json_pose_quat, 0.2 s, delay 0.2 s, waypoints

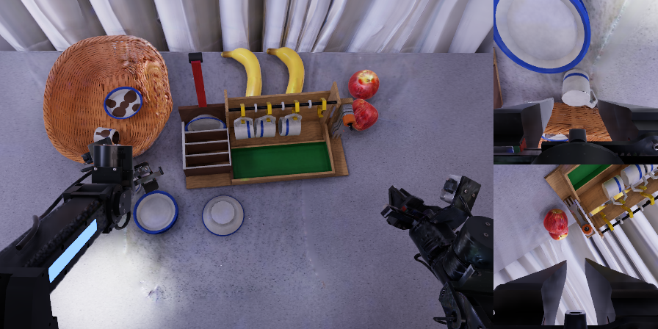R 342 -277 197, 87 9 -49, 21 83 52, 20. L 450 245 69, 47 16 -87, -35 94 -2, 60. Camera 156 18 804, 40 -5 -92, -9 -100 1
{"right": {"position": [0.342, -0.277, 0.197], "rotation": [0.474, 0.226, 0.831, 0.181], "gripper": 0.020}, "left": {"position": [0.450, 0.245, 0.069], "rotation": [0.255, -0.174, 0.950, 0.039], "gripper": 0.060}}

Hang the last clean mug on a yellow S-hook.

{"right": {"position": [0.342, -0.277, 0.196], "rotation": [0.474, 0.226, 0.831, 0.182], "gripper": 0.021}, "left": {"position": [0.454, 0.246, 0.061], "rotation": [0.252, -0.173, 0.951, 0.039]}}
